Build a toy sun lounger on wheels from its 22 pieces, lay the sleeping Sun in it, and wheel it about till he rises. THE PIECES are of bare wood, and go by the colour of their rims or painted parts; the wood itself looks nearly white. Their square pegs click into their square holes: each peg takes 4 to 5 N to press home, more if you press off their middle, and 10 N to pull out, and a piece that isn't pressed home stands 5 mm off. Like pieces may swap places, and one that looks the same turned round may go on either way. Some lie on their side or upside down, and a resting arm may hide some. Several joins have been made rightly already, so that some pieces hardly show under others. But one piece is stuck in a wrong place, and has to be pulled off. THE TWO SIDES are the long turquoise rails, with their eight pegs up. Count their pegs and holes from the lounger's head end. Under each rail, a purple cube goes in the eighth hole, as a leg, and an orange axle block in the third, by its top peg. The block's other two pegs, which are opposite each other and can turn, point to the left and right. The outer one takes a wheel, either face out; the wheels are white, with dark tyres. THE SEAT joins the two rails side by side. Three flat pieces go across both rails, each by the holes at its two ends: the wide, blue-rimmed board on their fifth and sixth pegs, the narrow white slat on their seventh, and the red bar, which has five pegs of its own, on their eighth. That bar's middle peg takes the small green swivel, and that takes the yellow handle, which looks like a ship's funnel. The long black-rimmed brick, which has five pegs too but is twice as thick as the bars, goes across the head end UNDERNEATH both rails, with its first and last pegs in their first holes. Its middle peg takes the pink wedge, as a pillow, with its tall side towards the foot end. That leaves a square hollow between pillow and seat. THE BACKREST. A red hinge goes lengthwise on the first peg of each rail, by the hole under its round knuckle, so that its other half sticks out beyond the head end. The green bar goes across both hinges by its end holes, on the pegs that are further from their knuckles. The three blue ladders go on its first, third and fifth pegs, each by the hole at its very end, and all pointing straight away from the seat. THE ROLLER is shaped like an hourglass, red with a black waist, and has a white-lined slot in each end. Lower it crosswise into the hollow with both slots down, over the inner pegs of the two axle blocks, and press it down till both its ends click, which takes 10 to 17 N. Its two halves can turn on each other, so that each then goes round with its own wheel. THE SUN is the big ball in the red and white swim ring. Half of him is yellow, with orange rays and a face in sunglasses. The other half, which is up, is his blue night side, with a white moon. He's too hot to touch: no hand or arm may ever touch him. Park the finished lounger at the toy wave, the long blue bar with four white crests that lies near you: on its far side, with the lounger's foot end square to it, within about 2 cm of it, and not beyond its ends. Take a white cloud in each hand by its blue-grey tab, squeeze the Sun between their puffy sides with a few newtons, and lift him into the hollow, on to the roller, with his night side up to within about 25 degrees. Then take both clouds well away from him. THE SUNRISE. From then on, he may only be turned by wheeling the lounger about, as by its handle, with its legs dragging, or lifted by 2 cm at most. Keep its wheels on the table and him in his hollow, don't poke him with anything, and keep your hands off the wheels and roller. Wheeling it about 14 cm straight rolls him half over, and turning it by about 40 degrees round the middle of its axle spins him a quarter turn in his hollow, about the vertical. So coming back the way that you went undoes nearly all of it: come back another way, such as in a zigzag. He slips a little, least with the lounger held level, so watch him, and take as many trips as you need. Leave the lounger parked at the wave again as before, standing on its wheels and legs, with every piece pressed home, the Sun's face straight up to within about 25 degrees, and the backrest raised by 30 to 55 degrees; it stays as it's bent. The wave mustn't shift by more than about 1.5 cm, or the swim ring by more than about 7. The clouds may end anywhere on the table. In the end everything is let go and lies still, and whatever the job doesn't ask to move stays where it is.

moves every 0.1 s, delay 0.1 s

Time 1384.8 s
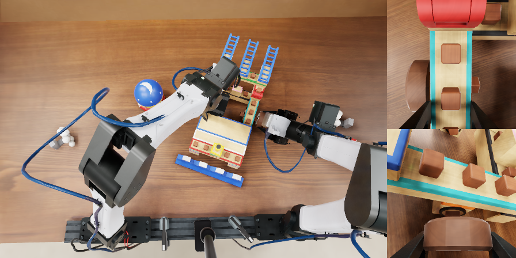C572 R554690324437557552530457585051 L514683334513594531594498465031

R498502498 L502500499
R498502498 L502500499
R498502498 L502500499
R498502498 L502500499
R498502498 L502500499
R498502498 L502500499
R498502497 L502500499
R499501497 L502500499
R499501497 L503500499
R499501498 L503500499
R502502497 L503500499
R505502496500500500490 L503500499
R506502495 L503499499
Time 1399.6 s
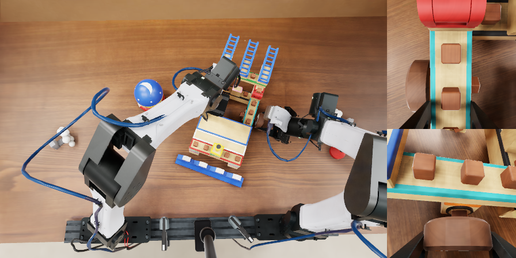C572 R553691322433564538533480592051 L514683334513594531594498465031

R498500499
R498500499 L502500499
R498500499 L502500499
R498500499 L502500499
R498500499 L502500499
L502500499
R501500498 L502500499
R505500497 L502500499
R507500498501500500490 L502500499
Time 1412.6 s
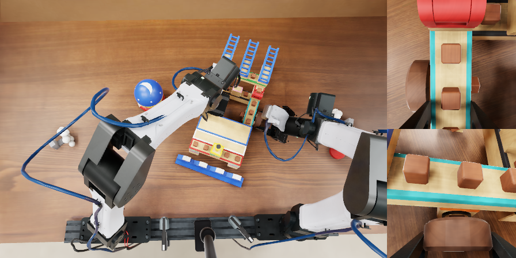C572 R552691323434564539534479592051 L514683334513594531594498465031

R493497500501497502490 L515500493498503496490
R492496500501497502490 L516500493498503496490
R492496500502497502490 L515500493498503496490
R493496500501498502490 L515500493498503496490
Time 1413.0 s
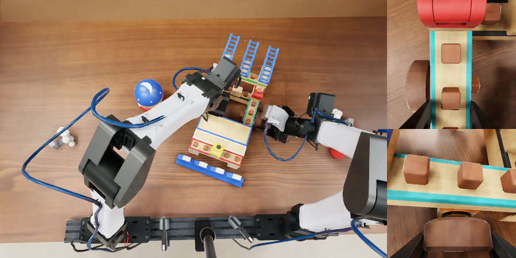C572 R552692323434564539534479592051 L514682334512594532594499465031

R493496500501498502490 L515500493498503496490
R492496500501497502490 L515500493498503496490
R493496500502497502490 L515500493498503496490
R493496500502498502490 L515500494498503496490
R494496500501498502490 L514500494498503496490
R495496500501498502490 L512500495498503496490
R496496500 L512500495498503496490
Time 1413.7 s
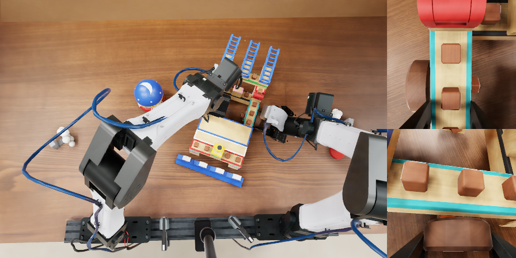C572 R552692323433564539533479592051 L514682333513594532594499465031

R496496500 L512500496498503496490
R496496500 L511500496498503496490
R496496500 L512500495498503496490
R496496500 L512500495498503496490
R496496500 L511500496498503496490
R496496500 L511500496498503496490
R496496500 L512500495498503496490
R496496500 L512500495498503496490
R497497500 L509500497498502497490
R498497500501500502490 L506501499499501498490
R499498501 L504501500
R500498500 L502501501499500498490
R501499500500500501490 L500501502499500499490
R502499500500501500490 L498502503500499500490
R502499501 L498502503
R502499501 L498502503
R502499500 L498502503
R502499501 L498502503
R502499500 L498502503
R502499500 L498502503
R502499500 L498502503
R502499500 L498502503
R502499500 L498502502
R502499500 L498502502
L498502502
L498502502
L498502502
R500500500506500498490 L498502502
R498500500512500496490 L498502502
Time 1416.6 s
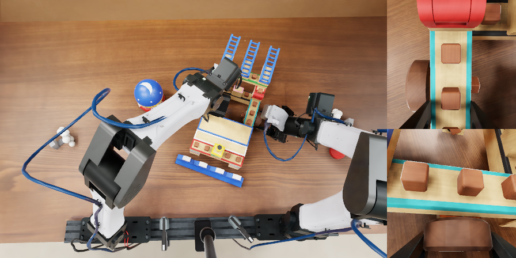C572 R552691324433563540534478591051 L514682334513594532594499465031

R497501497514500494490 L498502500
R497502495513500494490 L498503498
R497502495513500494490 L497503498
R497502495514500494490 L498503499
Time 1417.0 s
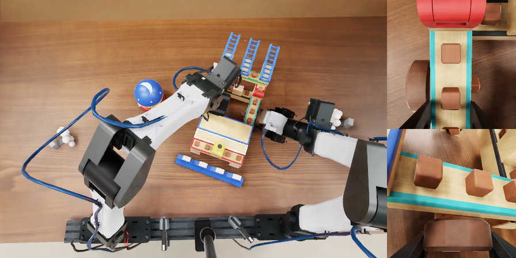C572 R552691325437558552532459585051 L514682334514594532594498466031

R497502496514500494490 L498502499
R497502496514500494490 L498502499
R498502497509500495518 L498502500
R497503497503499497518 L498502500
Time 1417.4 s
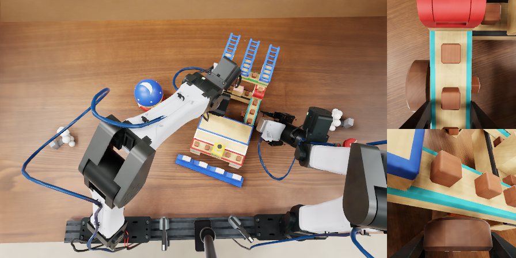C572 R552690325441552562529442576052 L514682334514594532594498465031

R497503497501499498516 L498502500
R505509498498503496500 L499497501
R509511500498505495500 L500494502
R510512501498506494500 L500494502
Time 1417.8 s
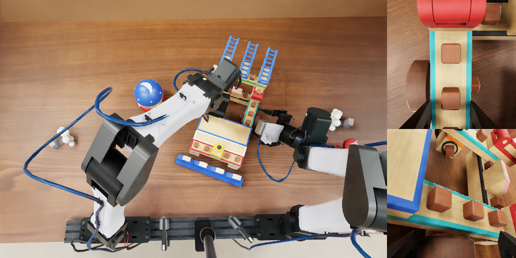C572 R549688324435547560527440575068 L514684334512595530594499466031

R510513501497506494500 L500494502
R510513501497506494500 L500494501
R509512501497506495500 L500494502
R508510500498505496500 L500494502
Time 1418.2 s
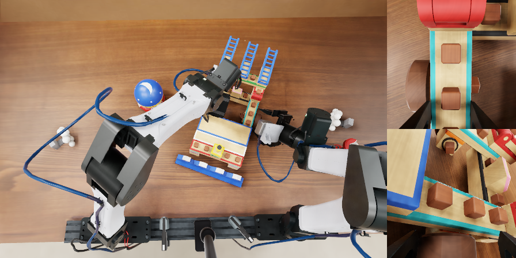C572 R550688324438548561527440575068 L514684334512595530594499466031

R506508500498503497500 L500494501
R503505500 L500495501
R501503499 L500495501
L500495501
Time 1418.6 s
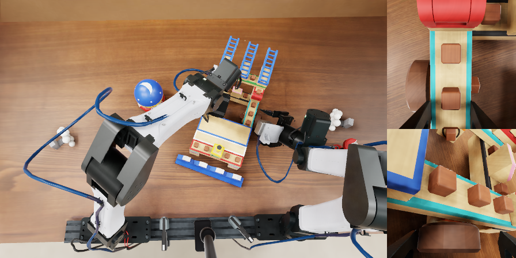C572 R551690324442551563527439575068 L514684334512595530594499466031

L500495501
L500495501
L500495501
L500496501
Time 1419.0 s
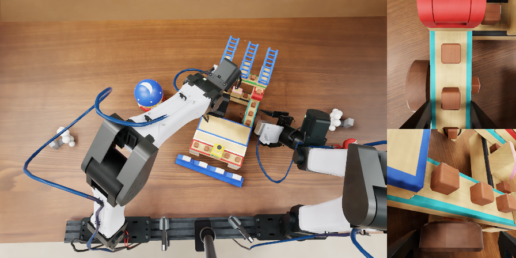C572 R551691324442552563527440575068 L514684334512594531594499466031

L500497501
hold
hold
R503496498
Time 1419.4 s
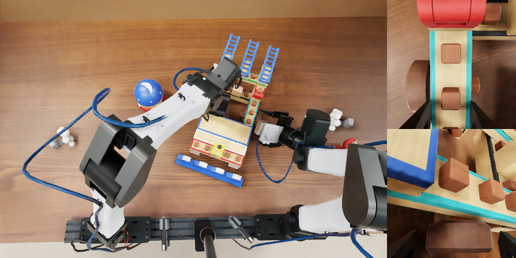C572 R551691324442552562527440575068 L514683334513594532594499466031

R506493496500500501500
R510484493
R513476492504500500500
R514473491506500499500 L500502503
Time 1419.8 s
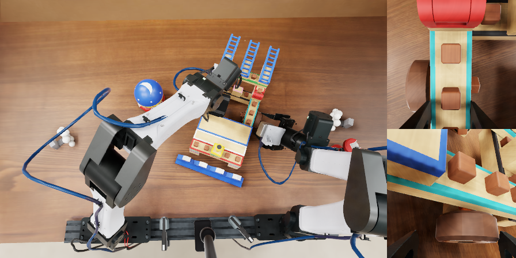C572 R553691321441554560529445578068 L514683334513594532594499465031

R513474491506499499500 L501502506502500500490
R508481495506498499500 L502503510503500500490
R504486500506498499500 L504505513504500500490
R501490503505498499500 L502509511503500501490
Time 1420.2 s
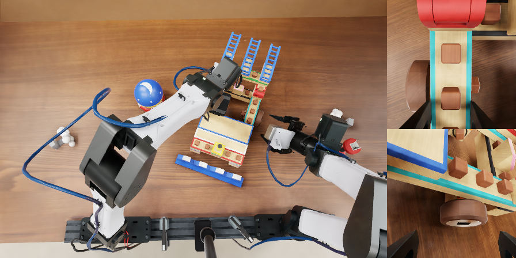C572 R557686318442554561529443577068 L515682335514593534594499465031

R502491503504499499500 L502512510
R502491503504500499500 L501516506
R502491504504500500500 L500519504
R502493504503500500500 L500520503
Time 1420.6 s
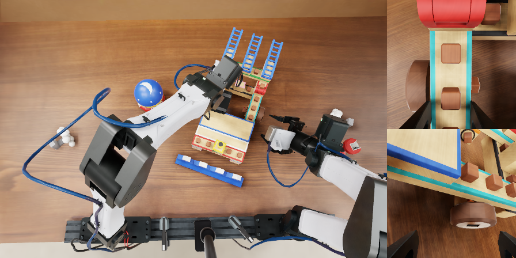C572 R556685317441553561528442577068 L516681337515592537594499465031

R501496503 L499522502498501503490
R501496503 L498522498498501503490
R501496503 L498522495497501503490
R501497503 L495523490496501504490
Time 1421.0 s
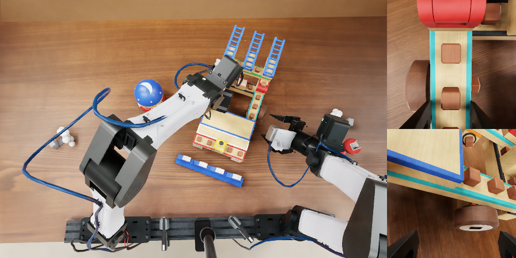C572 R557684318441552562528441576068 L517681338516591539593499464031

R501498503 L494520489497500504490
R501498502 L495516492498500503490
L497511492
L499506492
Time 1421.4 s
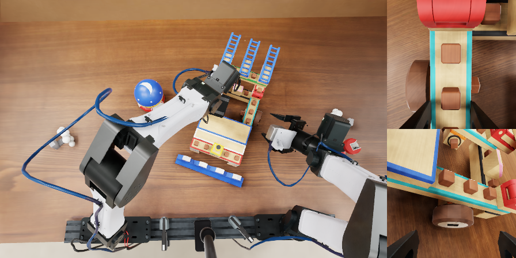C572 R557683318441552562528441576068 L515685336514592537593500465031

L497506489
L497507488
L498506488
L499506491
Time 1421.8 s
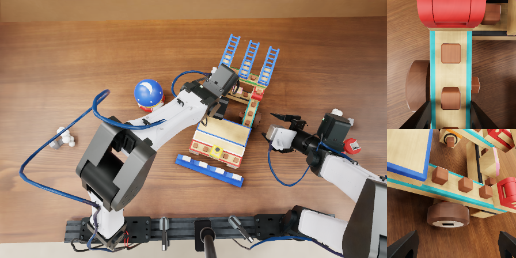C572 R557683318441552562528441576068 L514685334514592537594500465031

L499506493
L500506495
L500506495
L500506495
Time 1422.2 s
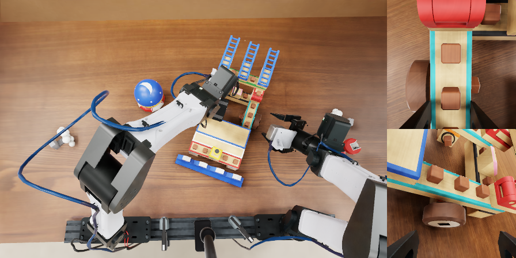C572 R557683318441552562528440575068 L514685333514592537593500464031

L500506495
L500505496
L500505496
L500505497
L499505498
L499505498
L499505498
L499505498
L499505498
L499505498
L499504498
L499504498
L499504498
L499504498
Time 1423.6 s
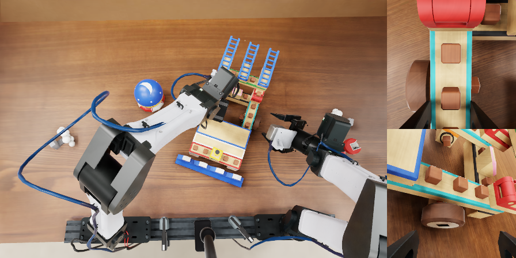C572 R557683318441552562528440575068 L514685333514592537594500465031

L499504499
L499504499
L499504499
L500503499
L500503499
L500503499
L500503499
L500503499
L500503499
L500503499
L500503499
L499500501
L499498503
L501497508
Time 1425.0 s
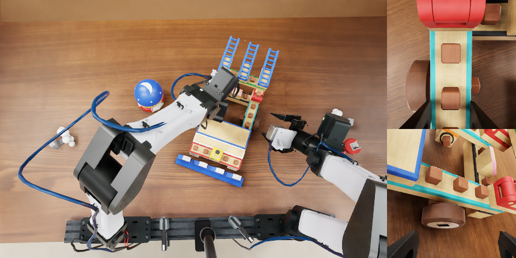C572 R557683318441552562528440575068 L514685333514592537594500465031

L504495514
L505497520
L506499524
L504503519
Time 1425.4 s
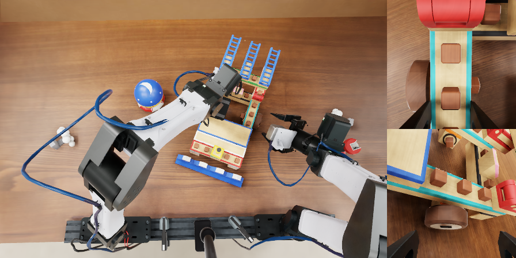C572 R557683318441552562528440575068 L515685335513592536593501464031

L501507513499499499490
L499508509
L499509509497499499490
L499508507
